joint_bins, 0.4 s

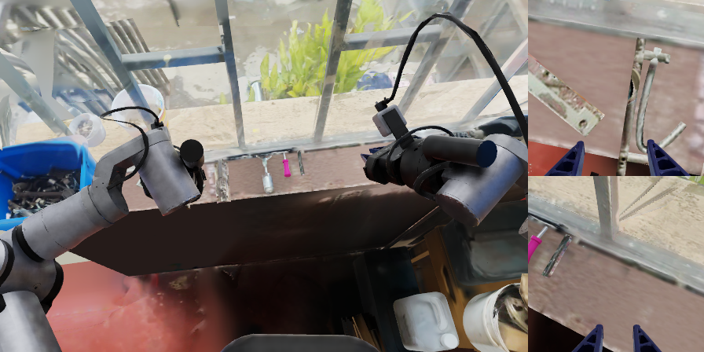R joints -74 -83 58 -109 -85 50 -72, 499 -204 146, 56 36 -75, 53 -85 0, 21. L joints -72 56 -53 -101 62 95 13, 462 204 60, 33 15 -93, 32 -95 -4, 42. Camera 151 0 850, 39 2 -92, 0 -100 -2

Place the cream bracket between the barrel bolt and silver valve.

128 128 128 128 128 128 128 53 110 118 104 138 125 142 67 103
